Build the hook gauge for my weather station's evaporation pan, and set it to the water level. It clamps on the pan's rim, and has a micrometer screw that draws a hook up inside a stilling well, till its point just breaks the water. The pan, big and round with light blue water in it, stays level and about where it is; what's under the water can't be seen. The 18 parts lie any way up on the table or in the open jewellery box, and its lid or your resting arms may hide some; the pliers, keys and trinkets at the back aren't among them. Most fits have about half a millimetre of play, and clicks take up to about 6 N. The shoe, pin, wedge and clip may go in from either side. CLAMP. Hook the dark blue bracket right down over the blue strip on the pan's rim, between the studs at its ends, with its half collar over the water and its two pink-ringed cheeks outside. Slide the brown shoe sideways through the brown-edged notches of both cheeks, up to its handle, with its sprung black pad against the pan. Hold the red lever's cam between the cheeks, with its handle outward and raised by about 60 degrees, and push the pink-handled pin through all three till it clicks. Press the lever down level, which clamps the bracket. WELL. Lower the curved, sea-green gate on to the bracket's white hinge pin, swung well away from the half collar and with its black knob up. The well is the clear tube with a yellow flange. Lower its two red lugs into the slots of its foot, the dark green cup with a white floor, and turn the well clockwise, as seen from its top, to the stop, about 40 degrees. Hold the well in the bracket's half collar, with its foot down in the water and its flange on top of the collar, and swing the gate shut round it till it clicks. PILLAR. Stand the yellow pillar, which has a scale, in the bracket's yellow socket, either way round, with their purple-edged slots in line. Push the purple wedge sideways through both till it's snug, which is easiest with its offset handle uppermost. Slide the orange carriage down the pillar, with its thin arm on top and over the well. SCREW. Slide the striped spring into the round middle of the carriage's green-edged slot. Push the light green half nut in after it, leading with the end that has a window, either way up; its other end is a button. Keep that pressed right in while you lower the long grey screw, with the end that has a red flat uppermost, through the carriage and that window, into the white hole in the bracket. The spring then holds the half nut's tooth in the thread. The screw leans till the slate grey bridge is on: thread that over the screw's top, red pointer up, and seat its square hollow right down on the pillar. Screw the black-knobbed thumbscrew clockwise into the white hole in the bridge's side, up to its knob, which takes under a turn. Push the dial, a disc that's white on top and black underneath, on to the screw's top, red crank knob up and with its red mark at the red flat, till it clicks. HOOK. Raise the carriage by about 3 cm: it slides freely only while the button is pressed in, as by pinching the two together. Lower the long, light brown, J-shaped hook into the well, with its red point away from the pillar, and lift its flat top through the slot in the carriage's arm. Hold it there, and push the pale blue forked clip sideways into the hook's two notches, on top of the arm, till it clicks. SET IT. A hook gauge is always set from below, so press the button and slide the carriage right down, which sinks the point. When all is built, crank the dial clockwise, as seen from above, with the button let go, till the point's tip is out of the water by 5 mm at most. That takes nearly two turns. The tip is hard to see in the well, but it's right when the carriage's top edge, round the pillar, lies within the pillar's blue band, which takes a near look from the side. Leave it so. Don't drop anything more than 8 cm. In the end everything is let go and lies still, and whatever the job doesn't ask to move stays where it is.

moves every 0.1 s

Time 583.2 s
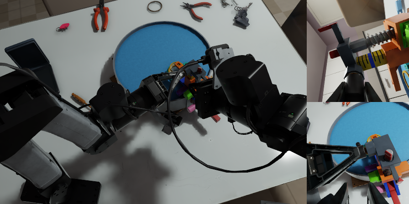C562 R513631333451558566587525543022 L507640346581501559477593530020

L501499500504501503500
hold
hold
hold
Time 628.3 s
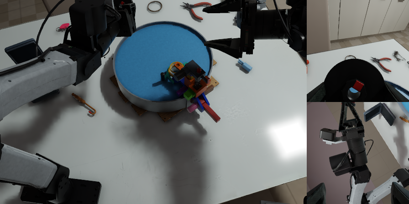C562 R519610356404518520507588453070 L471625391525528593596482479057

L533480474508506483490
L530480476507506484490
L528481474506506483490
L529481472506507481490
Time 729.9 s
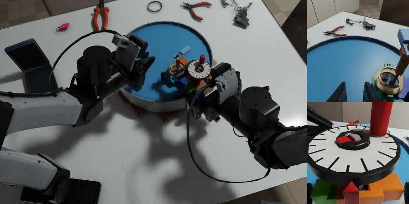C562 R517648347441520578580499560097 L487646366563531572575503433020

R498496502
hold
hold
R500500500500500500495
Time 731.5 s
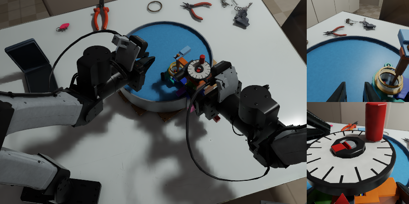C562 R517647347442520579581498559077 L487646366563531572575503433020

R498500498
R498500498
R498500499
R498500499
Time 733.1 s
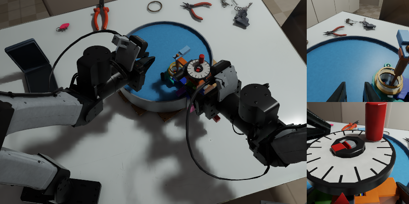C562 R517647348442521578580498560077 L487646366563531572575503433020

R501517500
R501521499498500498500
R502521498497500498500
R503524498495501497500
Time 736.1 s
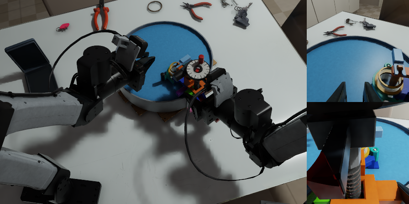C562 R516657348441525577579498561076 L487646366563531572575503433020

R503499499
R503500499
R503500499
R503500500
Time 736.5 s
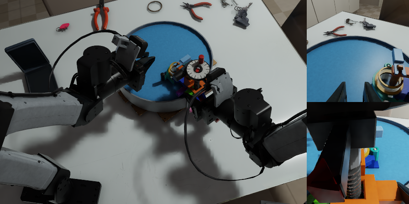C562 R516657348441526577579498561076 L487646366563531572575503433020

R503500500
R503500500
R503500500
R503500500
R503500499501501500521
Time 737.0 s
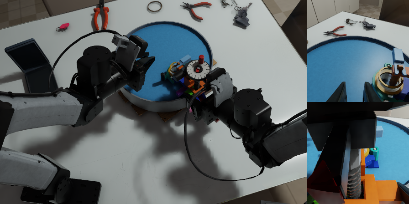C562 R516657347441526577579499561081 L487646366563531572575503433020

R503500500501501500521
R502498503501501500511
R501495506
R501495506
R501495505
R500495504
R499495504
R499495504
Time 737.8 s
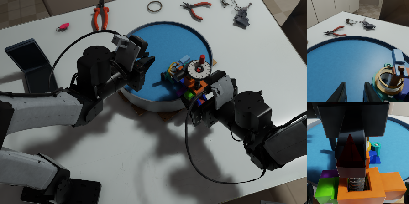C562 R517658346441527576579499561096 L487646366563531572575503433020

R499496503
R500498502
R500499501
R501499501
hold
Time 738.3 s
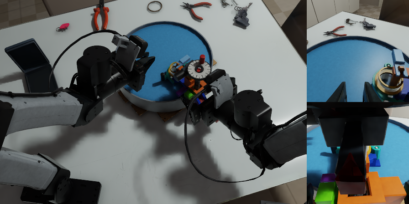C562 R516657347441526576579499561096 L487646366563531572575503433020

R510496490 L498501491495499496481
R520493479 L497502481489498491481
R520498477499501499500 L496502481489497491500
R526499484499504498500 L498506481487497489500
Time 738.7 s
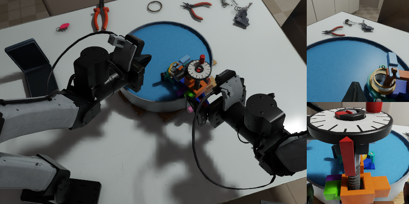C562 R520651343441522578580498560096 L487644364563530571576495435000

R532498491498506497500 L499514482484497490500
R536494493499507498500 L499517482483496490500
R537496501498509497500 L500515482483496490500
R538507507493511495500 L500514483483496490500
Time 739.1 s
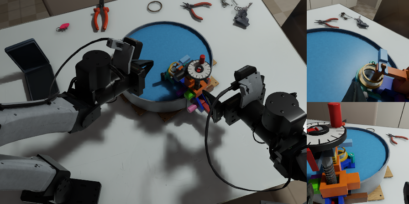C562 R532647344450523583585497552096 L488646361565533568576478439000

R540511511492512494500 L500515484483495490500
R535505520493511495500 L500515484482495490500
R530500529493510496500 L500516484481495490500
R526500532493509496500 L499515485482494490500
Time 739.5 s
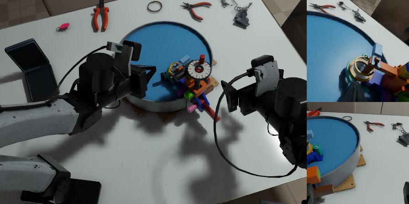C562 R543648349463533587591496540096 L489648358566537565575464445000

R515507535493507497500 L500514485483494490500
R505517537493504497500 L500515485482494490500
R500522539492503497500 L499515485482493491500
R501519525494502497500 L500517484480492490500
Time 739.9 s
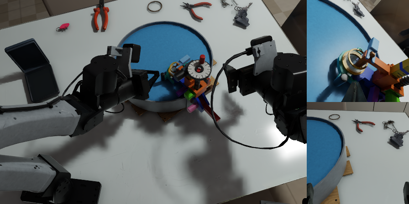C562 R546649363470538587594496534096 L492651355567540562572446456000

R501513512496501498500 L501517484478491489500
R502512503497501499500 L501518483476490488500
R502512501497501499500 L501519483475489488500
R502513501496501499500 L501519483475489488500
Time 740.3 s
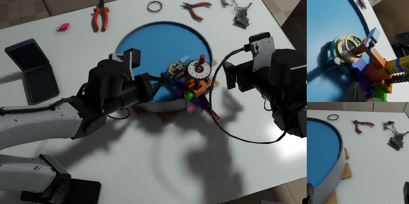C562 R546649365470539587594496534096 L494653350568545558567430475000

R502512501497500499500 L501520484474488489500
R502509501 L500521484474488489500
R501505500 L501520484474487490500
L499517488480490493500
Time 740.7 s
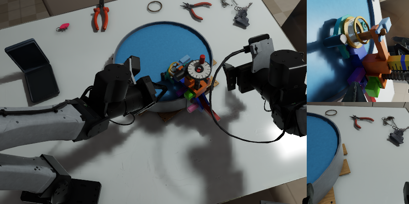C562 R547652365471541587594496534096 L496657346569550553560420498000

L499516490482490494500
L499515491483490495500
L499515490483491495500
L498511493488493497500
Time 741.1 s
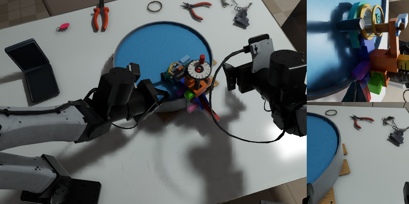C562 R547652365471541587594496534096 L497660343568553550555417513000

L499510494489493497500
L500511493488493497500
L500511492487492497500
L500510493487492497500
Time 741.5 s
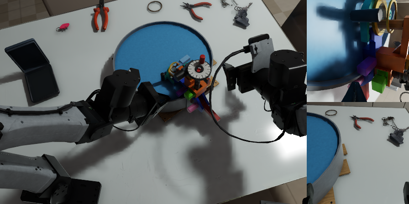C562 R547652365471541587594496534096 L498662341568556548550418526000

L499507496491493498500
L499504499495495499500
L499503500497497500500
L498502500
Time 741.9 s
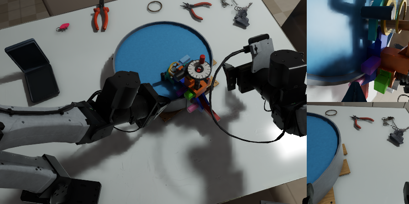C562 R547652365471541587594496534096 L498663340567558547548418532000

L499502500
hold
hold
hold
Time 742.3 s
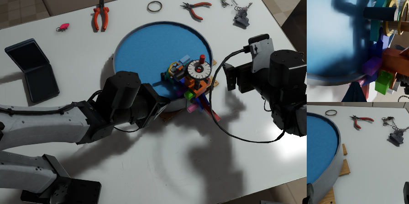C562 R547652365471541587594496534096 L498663340566558547548419533000

hold
hold
hold
L505500504
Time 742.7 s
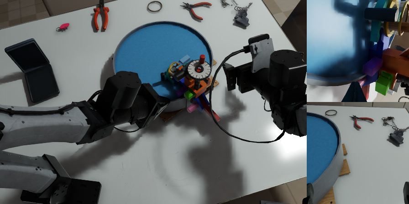C562 R547652365471541587594496534096 L498663341566558547548419534000

L509501507
L510501507
L509499507
L508498507501499499500
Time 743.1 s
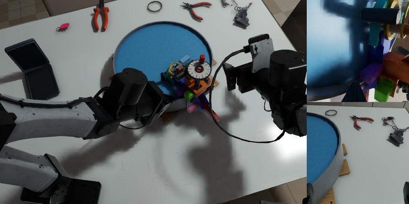C562 R547652365471541587594496534096 L500664343565560547549420535000

L507497506
L507498505
L507498505
L507498506
